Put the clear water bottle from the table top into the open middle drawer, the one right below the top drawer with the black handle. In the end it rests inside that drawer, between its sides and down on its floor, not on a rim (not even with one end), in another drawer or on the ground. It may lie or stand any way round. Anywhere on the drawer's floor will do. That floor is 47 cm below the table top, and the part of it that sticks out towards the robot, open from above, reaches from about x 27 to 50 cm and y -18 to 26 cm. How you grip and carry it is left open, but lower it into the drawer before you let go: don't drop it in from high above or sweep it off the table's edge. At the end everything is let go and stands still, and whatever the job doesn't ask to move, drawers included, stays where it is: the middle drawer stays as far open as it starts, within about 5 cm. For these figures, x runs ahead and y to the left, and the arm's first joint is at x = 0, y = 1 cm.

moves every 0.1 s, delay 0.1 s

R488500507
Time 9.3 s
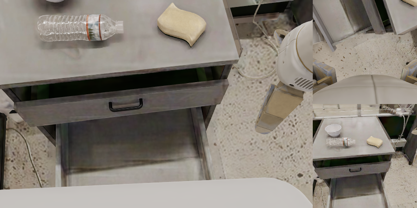C565 R547627320484595527473522406169e554586216

R476501514500499499500
R458502523501496499491
R449502529501495499491
R443503532501494498489
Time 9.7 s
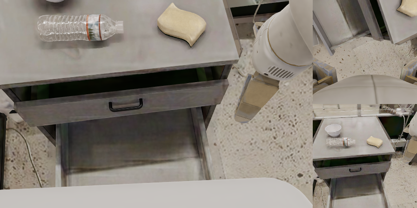C565 R536627326485595527474523406164e554587222

R442504533501494498493
R441504532500494498490
R441504532500493498493
R440506533501493498490
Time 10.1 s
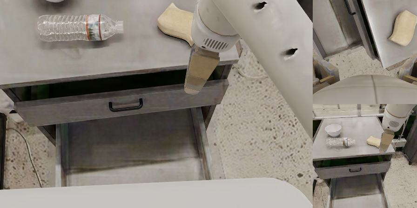C565 R515628339486595528482525405151e551588238

R440507533501493498493
R440507532500493498490
R440508532500493498493
R441509532500494498490e464504545
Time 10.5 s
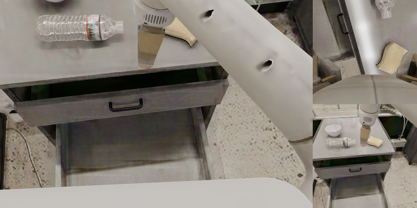C565 R492630352486595528491527404138e542590257

R442510532500495498493e460504543
R441511531501495498490
R443513531501495498493
R453516527500496498493
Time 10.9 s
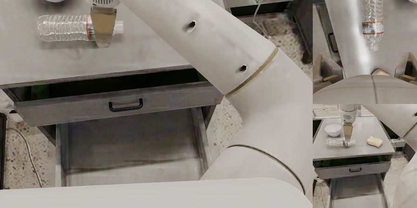C565 R470633365487595529498529404126e528593273

R459518523500497498500
R474518516499499499495
R482517510e482500507
R493510506e490497500
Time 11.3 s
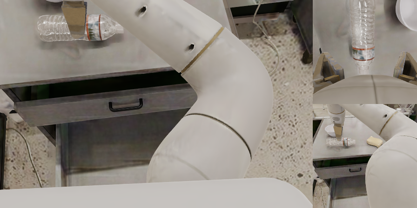C565 R456639373487595528502528404119e517597284

R497503501
hold
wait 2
R499511501497499500500
R498523502494499499500
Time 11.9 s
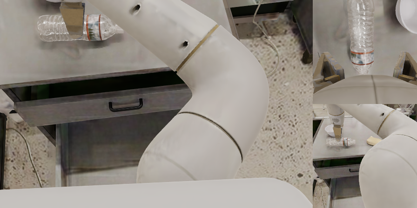C565 R455642374487595527502528404118e515596284

R498537506494500499500
R497543507495500499500
R498538505496500499500
R498530504e494501503
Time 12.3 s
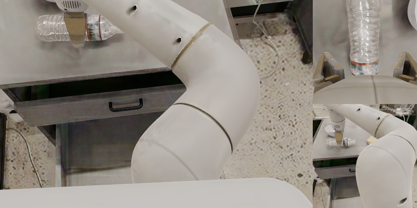C565 R453654376488597521503521402118e513599288

R499518502499500500460e495497498
R499508501500500500460
R499501500501500500460
R500500500500500500460
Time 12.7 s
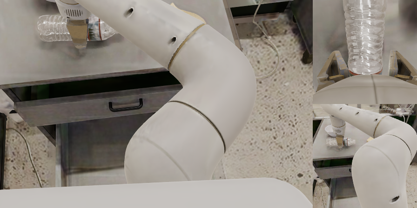C565 R453661376488597519503520402079e511599289

R500500500500500500460
R500500500500500500460
R500500500500500500460
R502486497500500500460
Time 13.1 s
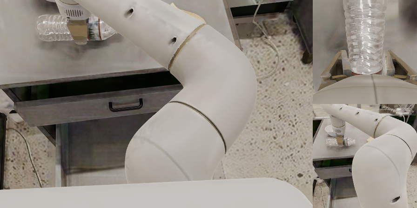C565 R453661376487597520503520402063e512599288

R504472494
R514464479500500500490
R523465465498500500490
R533476453497500501490
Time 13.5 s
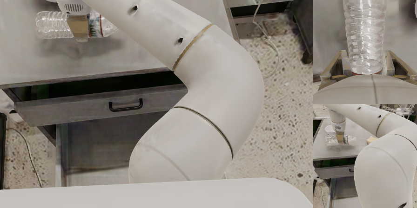C565 R456652371489598518503519402063e515596284

R537489448498501501490
R540496445497501501490e543481449
R540497445497500501490
R540503447497500500490
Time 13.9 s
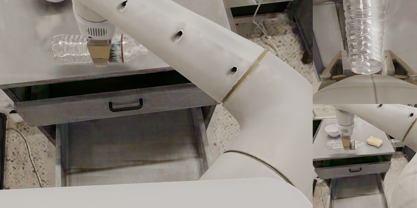C565 R471649350488598513503513401063e530590267

R538508446497501500490
R536518449497501500490
R535525451497501501490
R532536457497500500490
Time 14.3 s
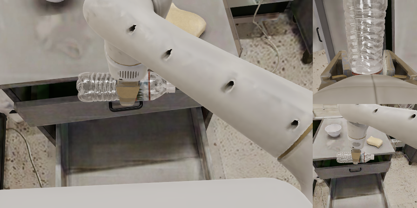C565 R485655329488599508502508400063e543587249

R529543462497500500490
R521552470
R518557477
R512561483
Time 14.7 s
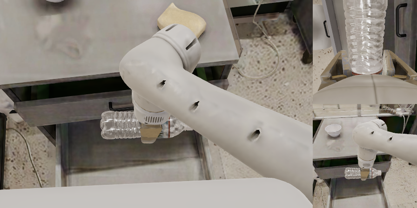C565 R495674315487599505503505400063e548586238

R509563488
R505566494
R503567496
R502567497
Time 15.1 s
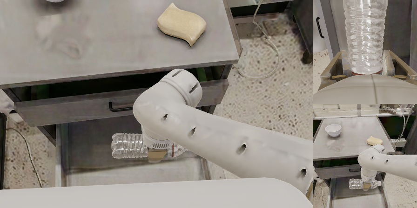C565 R497699312487599506502506400063e547586241

R502567497
R502568497
R501568496
R500568495497500499490
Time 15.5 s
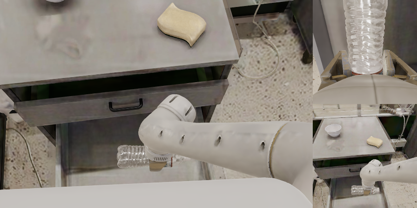C565 R497726313487599506502506400063e540590258

R500569495
R502568496e475529560
R502565495e472533558
R501558495
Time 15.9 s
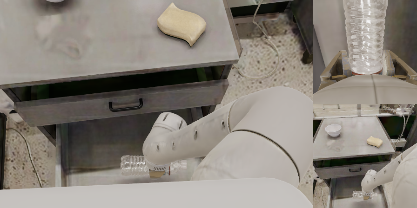C565 R497752313487599505502506400063e530598280

R502552494
R502543495
R502536496
R500526497
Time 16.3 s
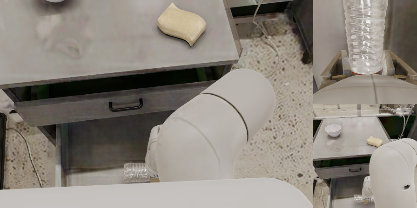C565 R497771312488599504502505400063e522610296

R501519497
R501510499
R500504499
hold
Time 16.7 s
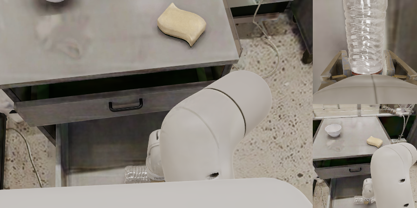C565 R498777312488599504502504400063e524616301

hold
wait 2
R500501500500500500540
R500502500500500500540
R500500500500500500540
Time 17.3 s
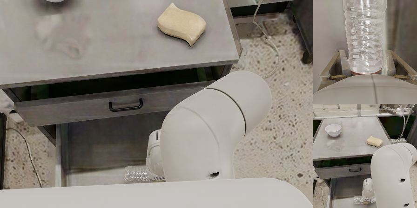C565 R498777312488599504502504400078e524616301

R500497500500500500524
R502484500500500500509
R503473500
R504457503
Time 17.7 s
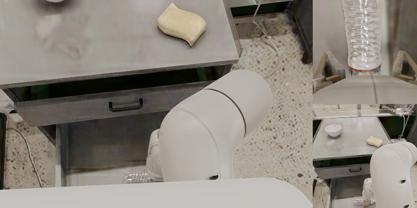C565 R498774311488599503501503400111e523613298

R504446503
R504439505e532461444
R505438505e544468439
R504447505
